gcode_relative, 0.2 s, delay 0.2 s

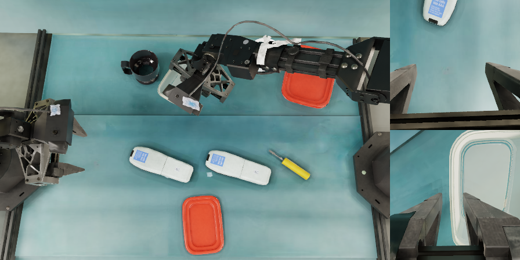R 209 13 27, 3 18 -98, 50 85 17, 20. L 10 240 157, 2 -46 -89, -100 -4 0, 66. Camera -144 7 835, 29 1 -96, 2 -100 0

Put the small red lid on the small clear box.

T1 G91 G1 X0.9 Y0.5 Z1.1 A0.0 B0.0 C0.0 S21.0
T2 G91 G1 X0.0 Y0.0 Z0.0 A0.0 B0.0 C0.0 S66.5
